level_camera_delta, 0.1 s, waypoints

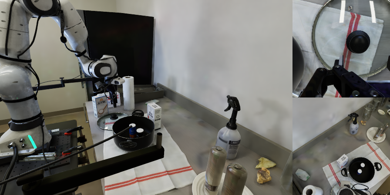R -231 431 953, 0 100 0, -41 0 91, 72. Camera 564, 0 36 93, 100 0 0

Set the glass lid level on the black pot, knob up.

R497522499500500500499
